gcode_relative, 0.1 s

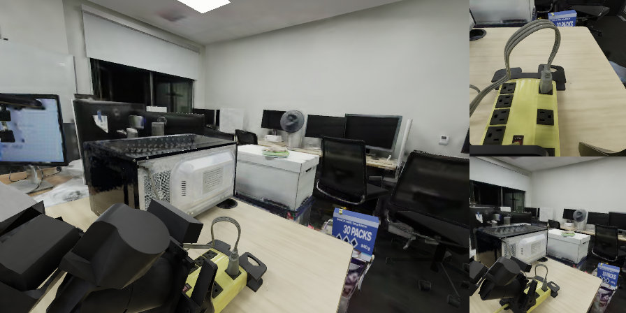R 409 -333 64, 88 -7 -47, -8 -100 1, 74. Camera 221 -533 377, 80 56 -22, 58 -81 6

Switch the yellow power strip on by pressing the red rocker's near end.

G91 G1 X0.2 Y-0.2 Z1.0 A-0.2 B0.0 C0.0 S74.0
